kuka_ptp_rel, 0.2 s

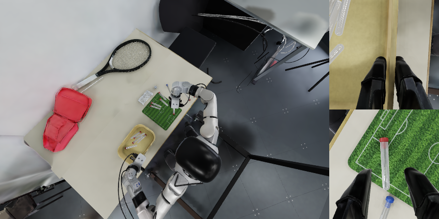R joints -71 -72 73 26 24 -31 83, 247 -199 54, -24 37 -90, 84 55 0, 39. L joints -3 82 -5 -15 -23 7 -61, 210 190 50, 12 -54 -83, -99 -8 -9, 5. Camera 162 23 880, 15 -19 -97, -79 -61 0

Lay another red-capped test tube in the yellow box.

R: PTP_REL {A1 0.00, A2 0.04, A3 -0.09, A4 0.11, A5 0.02, A6 -0.05, A7 0.13}
R: GRIP(39.5)
L: GRIP(0.0)
